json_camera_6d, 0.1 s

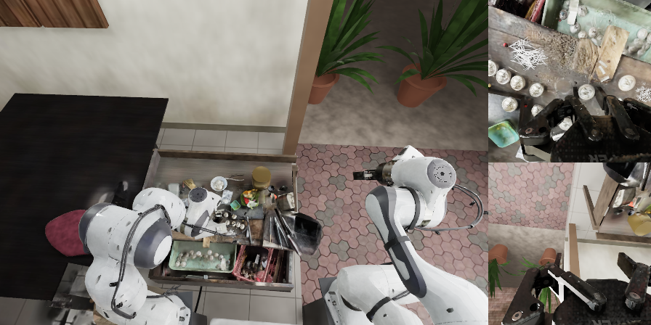R 444 43 950, -3 5 100, -100 8 -4, 88. L -162 302 1267, 2 54 84, -97 22 -11, 35. Camera 1240, -2 -54 -84
{"right": {"position": [0.444, 0.043, 0.950], "rotation": [0.077, 0.996, -0.050, -0.996, 0.075, -0.039], "gripper": 0.088}, "left": {"position": [-0.162, 0.302, 1.267], "rotation": [0.245, 0.815, -0.526, -0.969, 0.218, -0.115], "gripper": 0.035}}

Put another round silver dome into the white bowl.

{"right": {"position": [0.444, 0.043, 0.950], "rotation": [0.077, 0.996, -0.050, -0.996, 0.075, -0.039], "gripper": 0.088}, "left": {"position": [-0.162, 0.302, 1.267], "rotation": [0.246, 0.815, -0.525, -0.969, 0.218, -0.115], "gripper": 0.030}}
